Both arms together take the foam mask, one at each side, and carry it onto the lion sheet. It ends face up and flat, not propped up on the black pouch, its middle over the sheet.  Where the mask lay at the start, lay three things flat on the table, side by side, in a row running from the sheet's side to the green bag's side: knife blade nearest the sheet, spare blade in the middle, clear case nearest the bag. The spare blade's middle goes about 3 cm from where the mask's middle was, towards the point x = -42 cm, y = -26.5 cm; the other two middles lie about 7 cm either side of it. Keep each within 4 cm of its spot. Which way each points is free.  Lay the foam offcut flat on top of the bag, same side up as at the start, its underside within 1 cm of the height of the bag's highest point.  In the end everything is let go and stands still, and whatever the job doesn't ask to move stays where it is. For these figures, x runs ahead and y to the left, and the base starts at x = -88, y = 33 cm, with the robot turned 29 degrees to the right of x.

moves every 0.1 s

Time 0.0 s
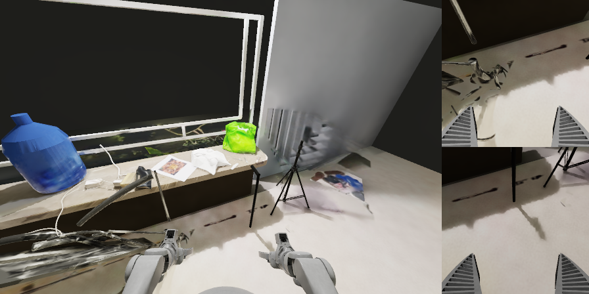C531 R560717347501587549600500498119e548610230 L442712351499585552600500502119e433610230 E500530

R499496503499497500460 L503496504499503500460
R498492506499495501460 L506492507499507500460
R499489509499493501460 L506489511499508500460
R499490508499494501460 L504491509499507500460
R500490508499494501465 L505490510500507500465
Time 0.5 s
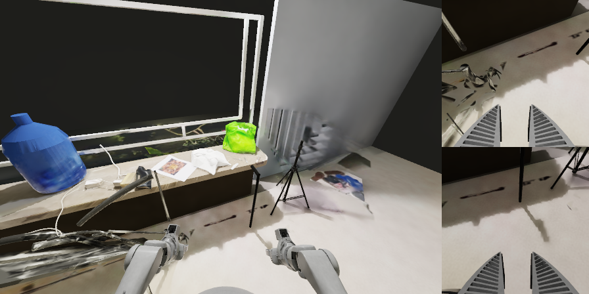C531 R559713349495588547600501507035e553610232 L445709354505586550600500491036e428609234 E500530

R498489509498493501489 L506490510499508499488
R499488509498493500500 L506489510499508499500
R499489509499495500500 L503490509500506500500
R499490508499494501500 L505491509500507500500
R498489508499493501500 L507490509499508500500
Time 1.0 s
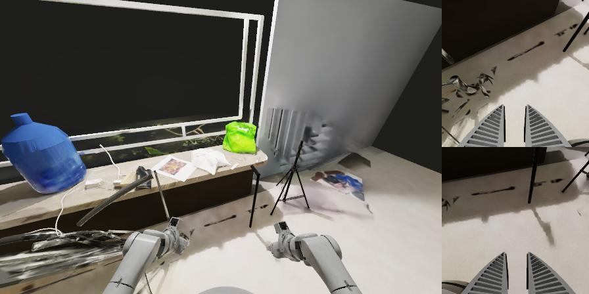C531 R558709353489589544598503519029e560611237 L448704358512587548597498478030e421607241 E500530

R501488509499493500500 L505489510499508500500
R500490508499495501500 L504491508499506500500
R501490508500495500500 L503492508499506500500
R499490507499493500500 L506491508499508500500
R499488508499493501500 L504489510500508500500
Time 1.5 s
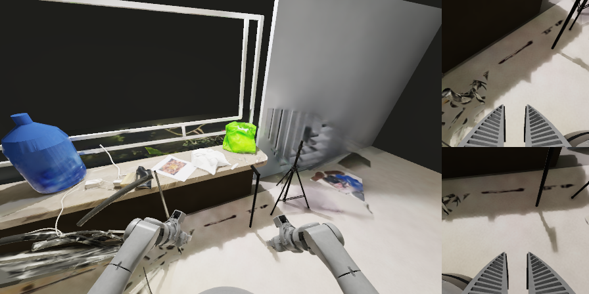C531 R556704356483590541595505529029e568610242 L452700362519588544594497465030e415604248 E500530

R502490507499495500500 L502491508500506500500
R501492506499495500500 L503492507500506501500
R499490506499493500500 L506491507500508500500
R501489508499493500500 L505489509499508500500
R502491506499495500500 L502491509500506501500
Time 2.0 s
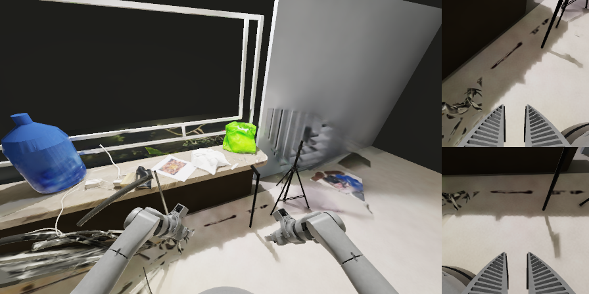C531 R556699359478590537592506539029e575609248 L454695365524588541588498453030e410600255 E500530

R502491506499495500500 L502491509500506501500
R499490506499494500500 L505490508500508500500
R501488508500493499500 L504488511501508501500
R502491506500495499500 L502491509501506501500
R502491507500495500500 L502491508500506501500
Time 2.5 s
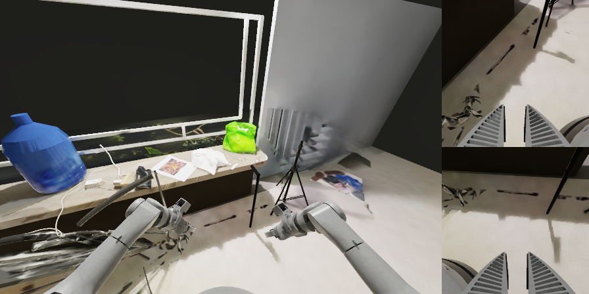C531 R555695361474591534587507549029e581606253 L457691368528588538582498443030e406596262 E500530

R499490507499494500500 L504489508500508501500
R501487510500493499500 L504487511501508501500
R501489508500495499500 L501490510501505501500
R501490508500495499500 L501491509500506501500
R499489507500494500500 L504490509500508502500
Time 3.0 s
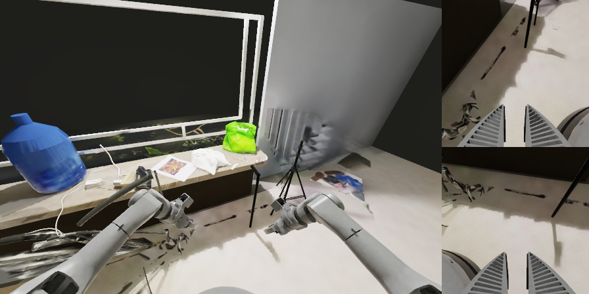C531 R554690363472591530582507557029e586603259 L460687371532589533574499433030e403591269 E500530

R501486509500493499500 L502486512501508502500
R502490507500495499500 L501489509501505501500
R502489509501495499500 L500490509501506502500
R499489507500493499500 L504490508501508502500
R501486509500493498500 L502486512501508502500
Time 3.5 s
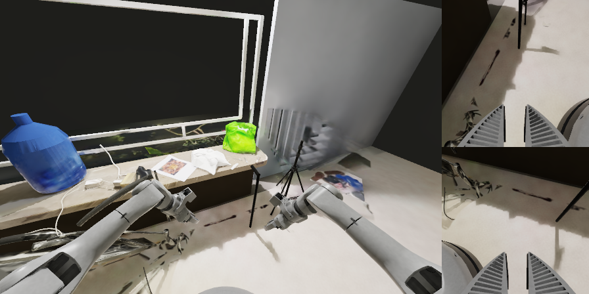C531 R553686365470592525574507566029e590599264 L463682374533590529565501424030e402585277 E500530

R503489509501496499500 L501491509501505502500
R503489509501496499500 L501490510501505502500
R501489507500494498500 L504490507501508502500
R502486510500493497500 L503486511501509503500
R503489509501496498500e508489512 L500490508501505502500
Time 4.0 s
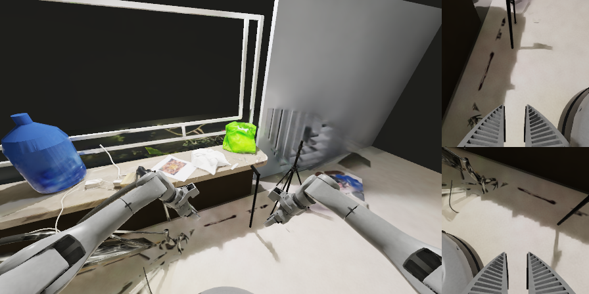C531 R553681367470593522568505573029e594595270 L465678376533591525555503417030e402580283 E500530

R503488510501495498500 L500488510501505502500
R502487509500493497500 L503489508501507503500
R502484512501493497500 L504486512501508503500
R502484512501493497500 L503485511501509503500
R502484510500493497500 L503484512501509504500
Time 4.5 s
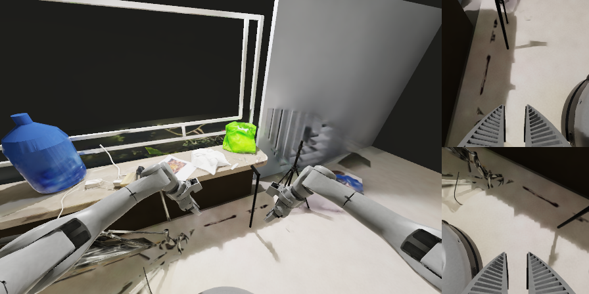C531 R552676369471594517559503581029e596590277 L467673379532592521543506410030e403574290 E500530

R502484511501493497500 L503485510501508504500
R502483511501493497500 L504484511501509504500
R501484509500493496500 L505485510501509504500
R502484511500493496500 L505484511501508503500
R501483511500493496500 L505485509500509504500e505477519
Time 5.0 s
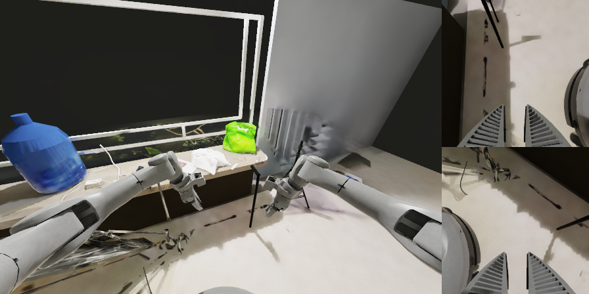C531 R552670372475596512548501588029e597584284 L469667382528595516528508404030e405567298 E500530

R501483511501493496500 L505485509500509505500e507474520
R500483510501493496500e505480516 L502481515502508504500
R501484508500493496500e505477518 L504482511501508504500
R504479515501493496500 L504484508500509505500
R501481512500493496500 L505485509500508504500e510475517
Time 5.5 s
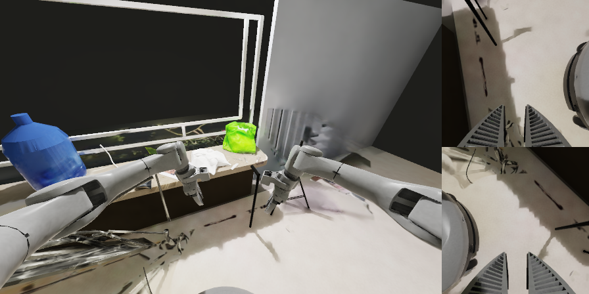C531 R552664374481598507536500593029e598575292 L470662384522597511512508401030e410557306 E500530

R500483510500493496500 L505485509500508504500e512472517
R499482509500493496500e500477517 L503479514501509505500
R499484509500493496500e501476517 L505482511501508505500
R502479515502494495500 L505484509500508505500
R499480511500493495500 L505485507499509505500e518474514
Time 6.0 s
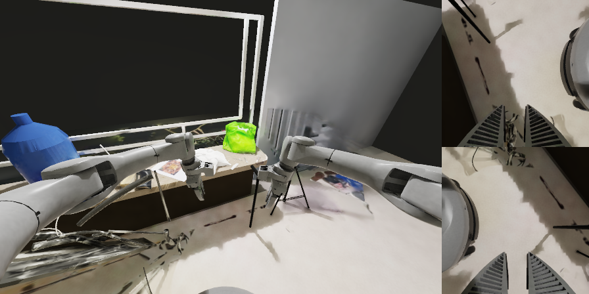C531 R552657376488599503524499597029e597567299 L472656387514599506497507400030e417547312 E500530

R498484508499493496500 L505485507500509505500e517472513
R498483509500493496500e496476516 L504479513502508505500
R499483507499493495500e496472516 L506481510500509505500
R500478514501494496500 L505486506499508505500
R498486509501496498500 L504492504500505502500e513484505
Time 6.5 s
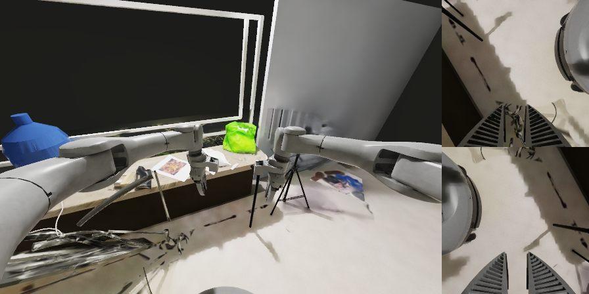C531 R552651378495600500513500599029e594558305 L474650389507600503483504402030e425538317 E500530

R500495504 L502497502e505489503
R501499502 L500494506
L500497503
L500498502
hold
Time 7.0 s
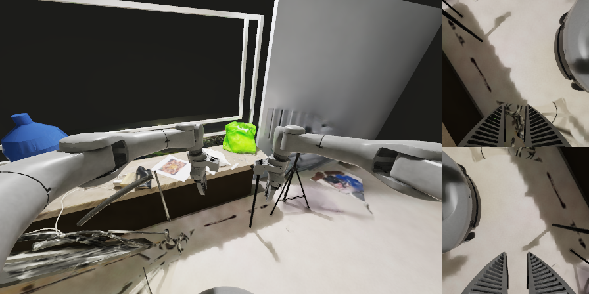C531 R552650378496600501512500599029e594558306 L474649390507600504482505402030e426536318 E500530

hold
B505499502
B510498504
B514498505
B518497506
B520496507
B521495507
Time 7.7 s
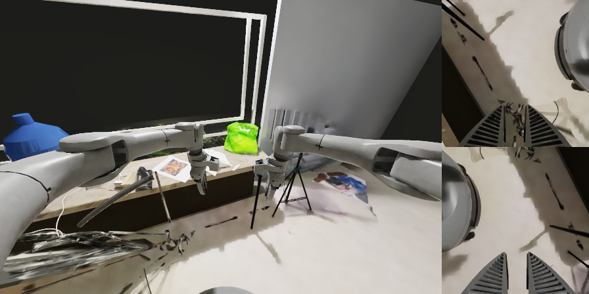C530 R558651385496600501512500599029e599558312 L479649397507600504481505402030e432536325 E500530

B522494507
B522494507
B522494507
B522494506
B522495507
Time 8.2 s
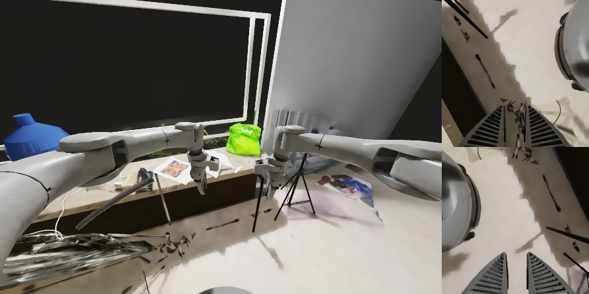C530 R557649382496600501513500599029e597556308 L478648394507600504480505402030e430534322 E500530

B522495507
B522495507
B522494507
B522494506
B522494506
